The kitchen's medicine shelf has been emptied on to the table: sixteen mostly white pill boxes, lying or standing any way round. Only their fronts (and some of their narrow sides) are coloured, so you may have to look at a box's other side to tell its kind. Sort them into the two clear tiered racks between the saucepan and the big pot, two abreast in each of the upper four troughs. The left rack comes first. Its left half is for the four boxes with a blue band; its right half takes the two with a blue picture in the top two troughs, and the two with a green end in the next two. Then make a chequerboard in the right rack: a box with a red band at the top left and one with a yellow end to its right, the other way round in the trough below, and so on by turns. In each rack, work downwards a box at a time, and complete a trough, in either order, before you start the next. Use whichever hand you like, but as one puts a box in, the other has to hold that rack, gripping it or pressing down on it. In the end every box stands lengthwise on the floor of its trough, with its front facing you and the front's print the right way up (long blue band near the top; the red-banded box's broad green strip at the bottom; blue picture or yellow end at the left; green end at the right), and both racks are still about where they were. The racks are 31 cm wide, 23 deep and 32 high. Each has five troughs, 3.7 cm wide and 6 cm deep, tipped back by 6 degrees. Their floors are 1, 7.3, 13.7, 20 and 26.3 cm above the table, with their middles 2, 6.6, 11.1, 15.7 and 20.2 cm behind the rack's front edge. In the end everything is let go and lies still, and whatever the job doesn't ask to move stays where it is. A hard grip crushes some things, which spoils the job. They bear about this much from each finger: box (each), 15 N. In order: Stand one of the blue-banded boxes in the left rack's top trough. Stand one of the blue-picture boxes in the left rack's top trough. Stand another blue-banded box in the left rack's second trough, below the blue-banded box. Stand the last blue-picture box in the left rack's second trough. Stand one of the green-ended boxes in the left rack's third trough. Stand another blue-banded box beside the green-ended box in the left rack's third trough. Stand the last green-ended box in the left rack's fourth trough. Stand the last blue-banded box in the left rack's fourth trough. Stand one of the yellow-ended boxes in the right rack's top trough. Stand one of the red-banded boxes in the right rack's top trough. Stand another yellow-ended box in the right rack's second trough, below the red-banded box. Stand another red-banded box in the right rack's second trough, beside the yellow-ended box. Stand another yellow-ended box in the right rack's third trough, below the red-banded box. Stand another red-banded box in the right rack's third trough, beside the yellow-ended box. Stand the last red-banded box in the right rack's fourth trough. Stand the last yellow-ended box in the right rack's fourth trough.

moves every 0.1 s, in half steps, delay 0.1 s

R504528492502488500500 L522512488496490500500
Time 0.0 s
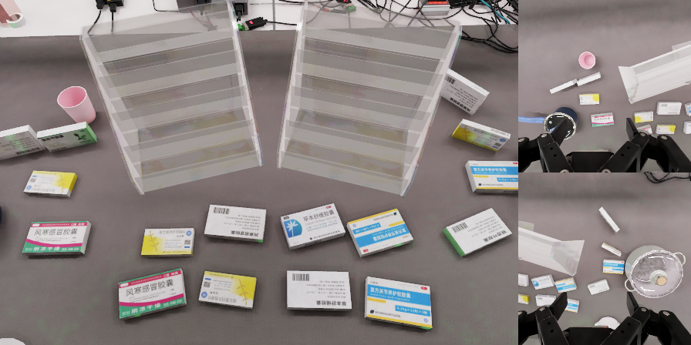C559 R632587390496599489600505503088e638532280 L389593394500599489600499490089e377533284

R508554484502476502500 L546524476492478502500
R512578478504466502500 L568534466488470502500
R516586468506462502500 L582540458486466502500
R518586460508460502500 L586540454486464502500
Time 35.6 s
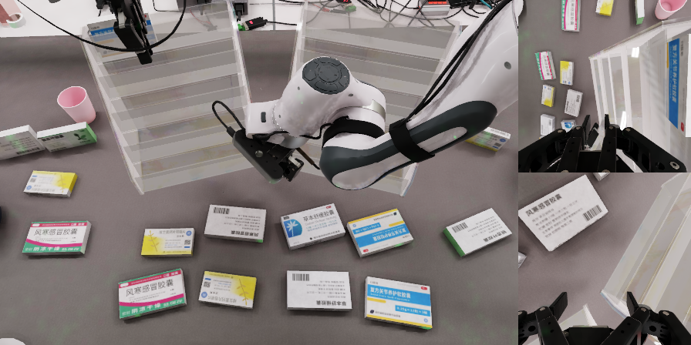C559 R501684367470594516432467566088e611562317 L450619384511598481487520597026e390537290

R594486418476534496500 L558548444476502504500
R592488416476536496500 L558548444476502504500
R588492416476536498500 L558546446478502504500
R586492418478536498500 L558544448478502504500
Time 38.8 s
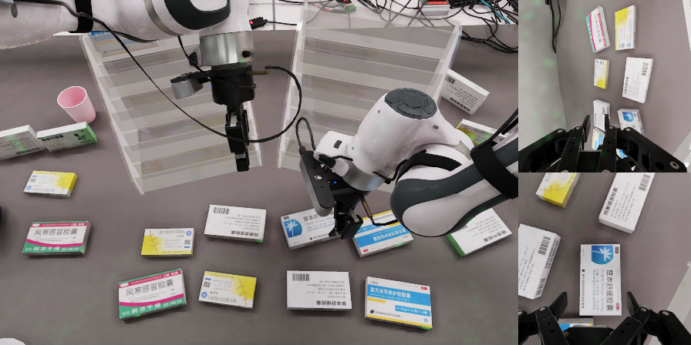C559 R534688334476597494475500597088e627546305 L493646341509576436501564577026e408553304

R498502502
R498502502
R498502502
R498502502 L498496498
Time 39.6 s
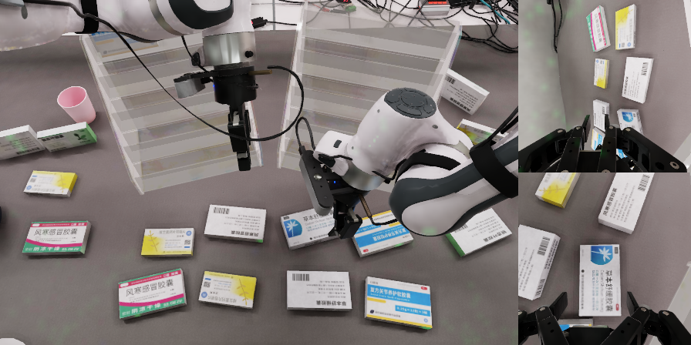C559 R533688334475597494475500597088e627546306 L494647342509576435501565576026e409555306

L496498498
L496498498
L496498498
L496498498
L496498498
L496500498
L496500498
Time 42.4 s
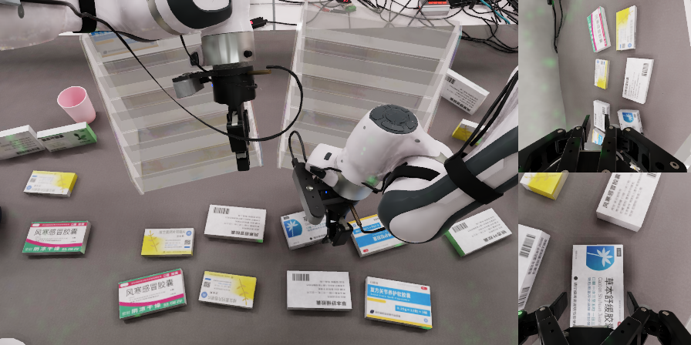C559 R531698333476597492474501597088e621552311 L493647342509576435500565576026e409554305

R494502500
R496502500
hold
hold
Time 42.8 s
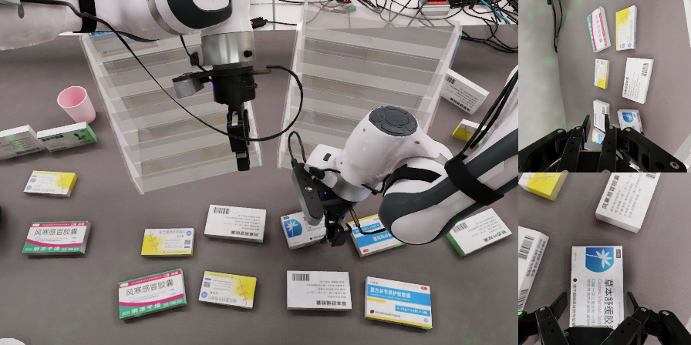C559 R530699333475597493474500597088e620552312 L493647342509576435500565576026e409554305

hold
hold
hold
R500500500502498500481 L500502500500500500525
R500500500502498500481 L500502500500500500525
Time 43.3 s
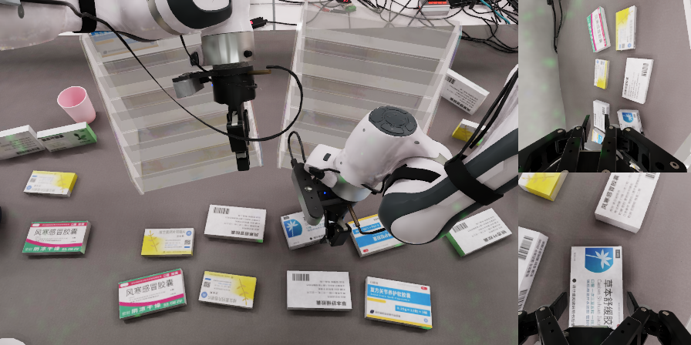C559 R530699334475597493474500597088e620553312 L493647342509576436500565576027e409554305

R502500500500500500481 L500502500500500500523
L500500500500500500509
hold
hold
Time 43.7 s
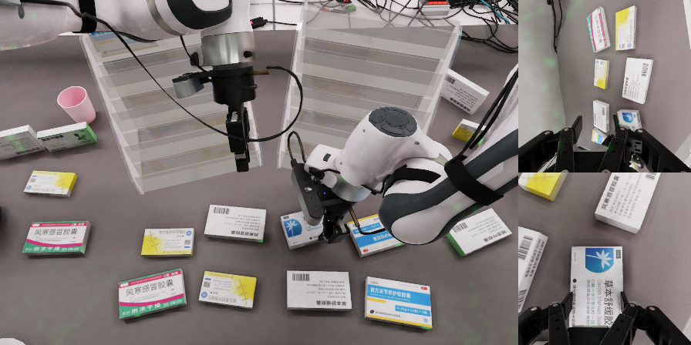C559 R530699334475597494474500597069e621552312 L493647342509576436500565576051e409554305

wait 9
R502478498
R500456496
R492430494508502500500
R488408496516502500500
R496422494518502498500
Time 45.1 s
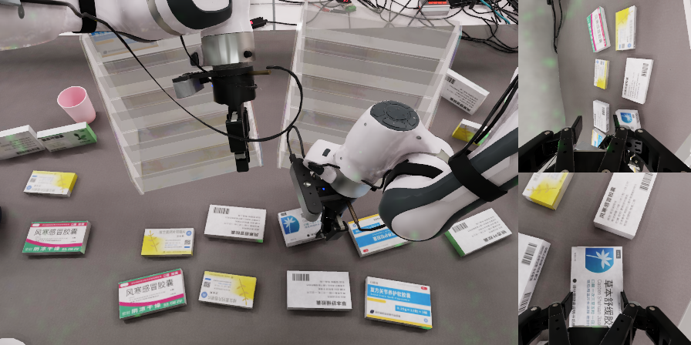C559 R528694334473596494475499597069e622551310 L493647342509576436500565576051e409554305

R486420490526506498500
R476422488534510498500
R472430488534510500500
R456428488542508502500
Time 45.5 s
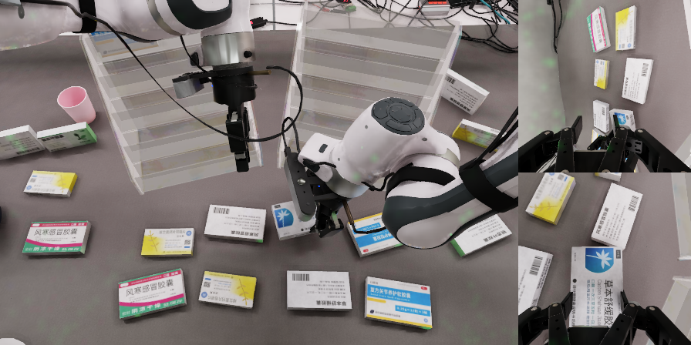C559 R523684333473596507479487597069e618543299 L493647342509576436500565576051e409554305

R446424490546510504500
R456436494538508504500
R448438496538508506500
R444440504542508506500
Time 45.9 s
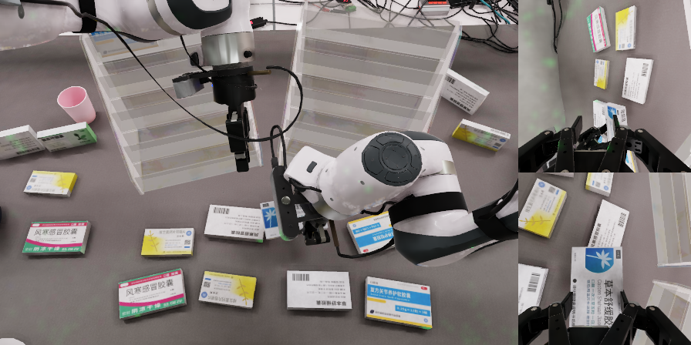C559 R516676330473593526484469594069e611539286 L493647342509576436500565576051e409554305

R438442510548512506500
R428438512552512506500
R418426512554512508500
R416418514552512508500
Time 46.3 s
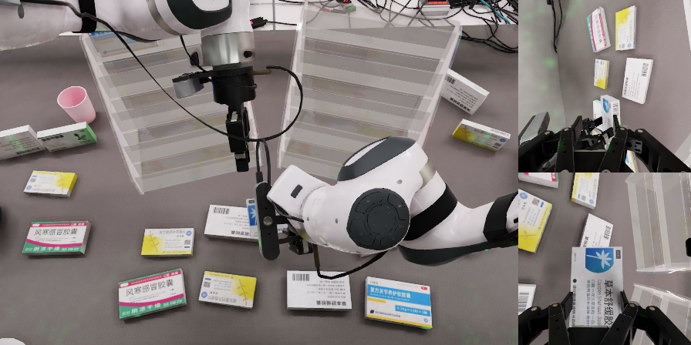C559 R510671330474585546490450586069e607538280 L493647342509576436500565576051e409554305

R434430514540508508500
R448436520540506508500
R462440528542508508500
R472454526532506506500
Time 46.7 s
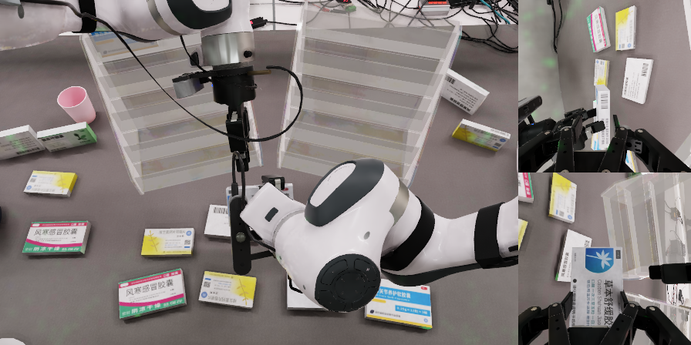C559 R501661333475570567497430572069e604538275 L493647342509576436500565576051e409554305

R474458522522502504500
R478462522514500504500
R482464526512498504500
R484470520508498502500
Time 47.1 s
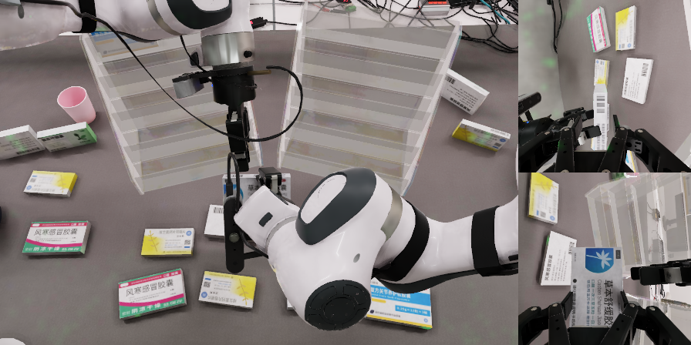C559 R500657335476565572500425567069e603538274 L493647342509576436500565576051e409554305

R486470520506498502500
R488470518506498502500
R490468520506498500500
R492466518506496500500
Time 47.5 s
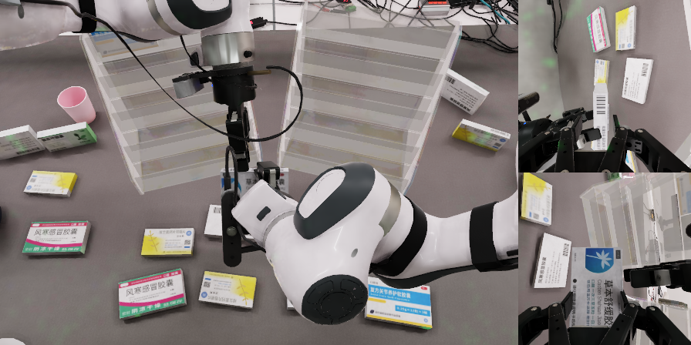C559 R499655337476564573501425566069e604538274 L493647342509576436500565576051e409554305

R492466518506496500500
R494466516504496500500
R494470512504496498500
R494472508504494498500
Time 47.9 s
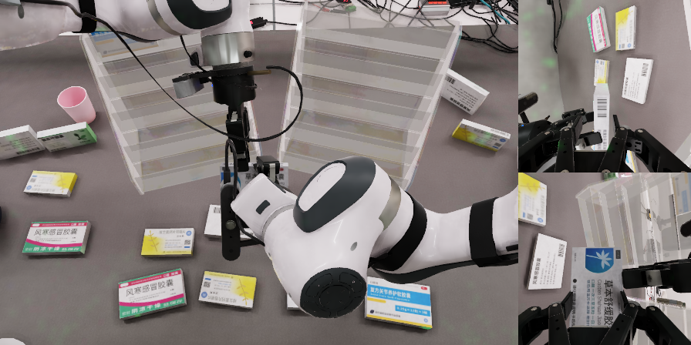C559 R499654339476563574502424565069e604538274 L493647342509576436500565576051e409554305

R492476504504494498500
R494478504
R494480502
R494480504
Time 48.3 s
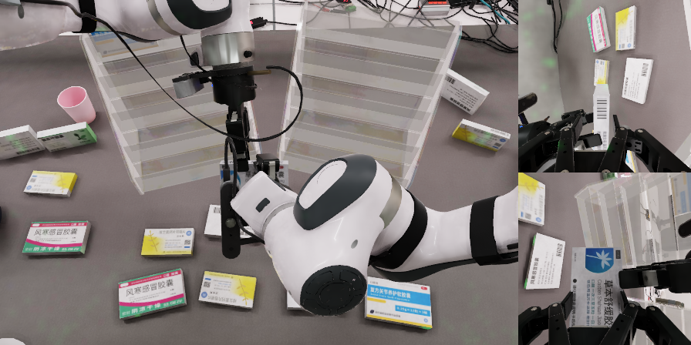C559 R499653340476563574501424565069e604538274 L493647342509576436500565576051e409554305

R494482502
R494486500
R496494498
hold
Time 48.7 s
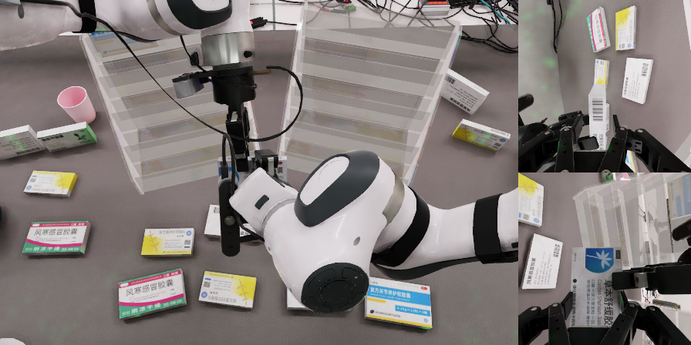C559 R498650340475562574500423564069e605537274 L493647342509576436500565576051e409554305

hold
R500504498
hold
hold
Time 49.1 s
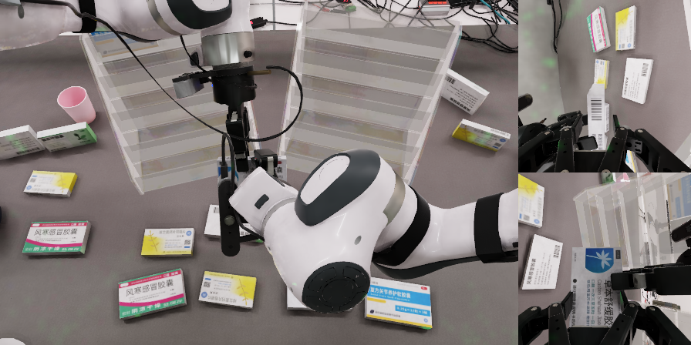C559 R498650340475562574500423564069e605537274 L493647342509576436500565576051e409554305

hold
hold
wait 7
L502500500500502498471
L502500500500504496471
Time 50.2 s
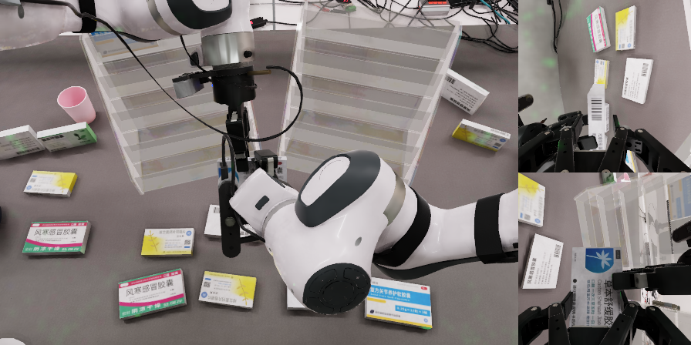C559 R498651340475562574499423564069e605537274 L493647342509576436501565576049e409554305

L502500500500504498473
L502500500500502498491
hold
hold
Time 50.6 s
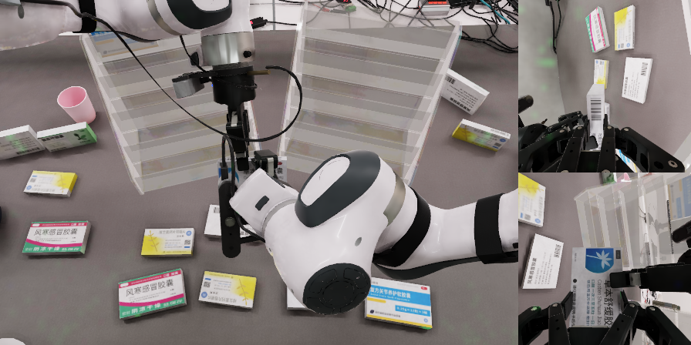C559 R498651340475562574499423564069e605537274 L493647342509576436502564576022e409554305

R498500500500502502519
R498500500500502502519
R498500500500502500519
R498500500500500500507
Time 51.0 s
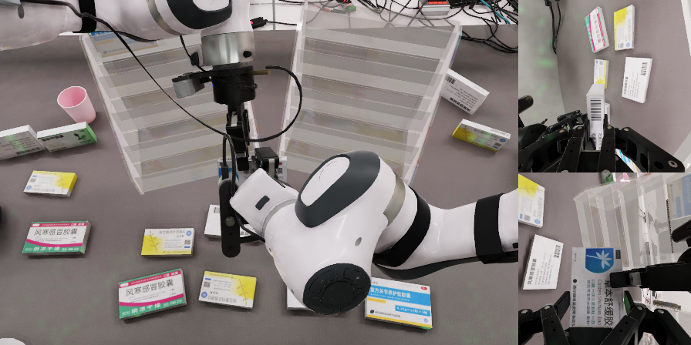C559 R498651340475562574500423564088e605537274 L493647342509576436503564576022e409554305

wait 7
R502490490
R506482480
R510472470500500498500 L488500526504498502500
R516464464498498498500 L478498552508498502500
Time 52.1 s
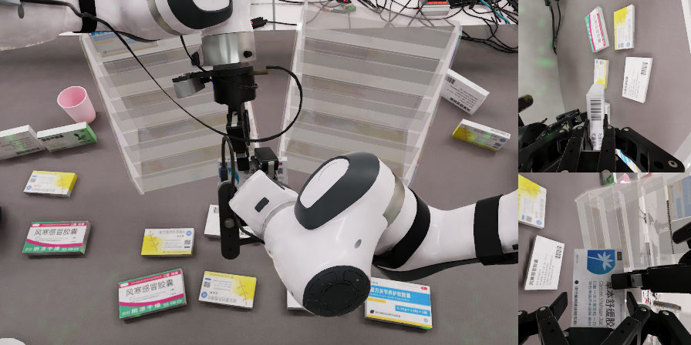C559 R497651338473562574500423564088e605537273 L493647342509576436503564577022e409554305

R524474480494496492500 L468478568514496504500
R532490498492490486500 L462458574518494504500
R534506512488488482500 L458440570518494506500
R534512516488490484500 L464444548514496506500
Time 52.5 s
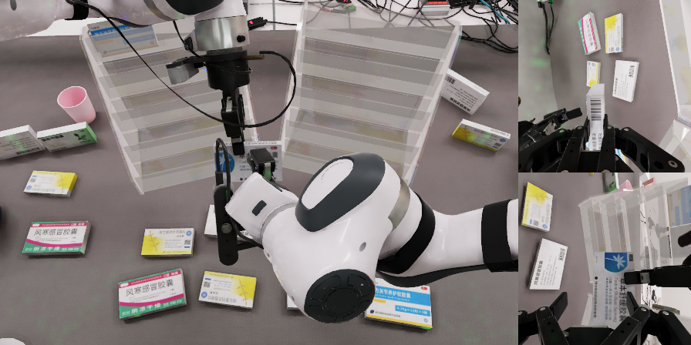C559 R497648337473564572494424565088e607536272 L490643352510581442501558581022e408554306

R530518524486488484500 L460436540514496508500
R524526528486486484500 L460432540514494508500
R518534532484484484500 L456426546516494510500
R514532526486488486500 L460438536512494508500
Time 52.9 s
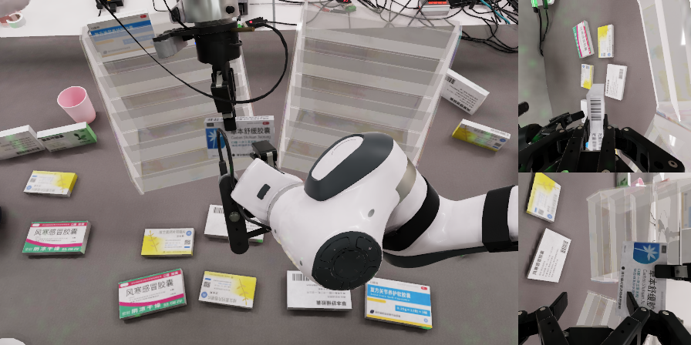C559 R500651341473569567484428567088e608536275 L487634360509586449499551586022e406551304

R508534530486488488500 L458438540514492508500
R500534532486486488500 L458440546514492508500
R496538538484482486500 L454434554516492508500
R496530532486486488500 L460446542512492508500
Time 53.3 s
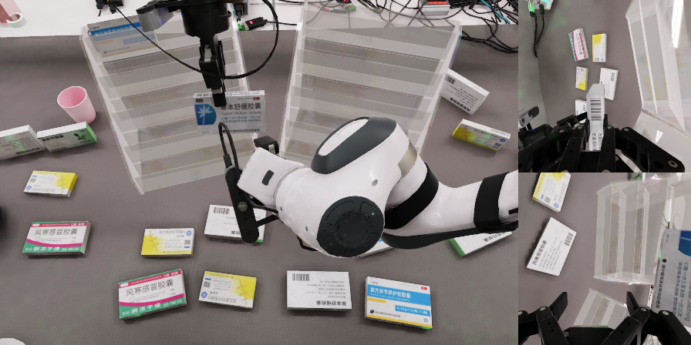C559 R501656346473574562474433569088e607538278 L482625367509590456497544590022e404550303

R494532536486484488500 L460446548514492508500
R492534538486482488500 L460446552514492508500
R492538542484480488500 L458442562516492508500
R492548554482476488500 L456440568520490508500
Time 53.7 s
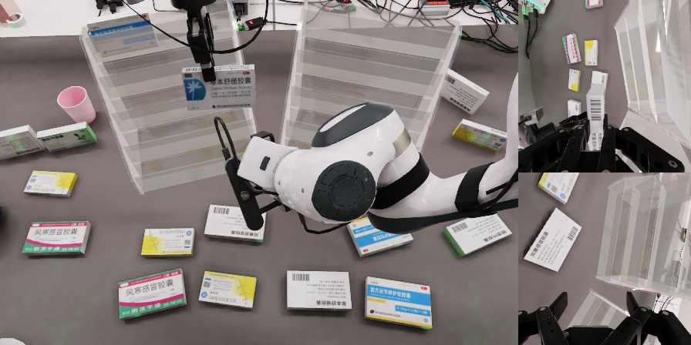C559 R501660350473578556465438570088e605540283 L479618374509592463495538593022e403549303

R492556562480472486500 L456442574524488508500
R490562566478468486500 L458448576528486508500
R486566566478466486500 L460450578528486508500
R484568562478466488500 L462454582530486506500
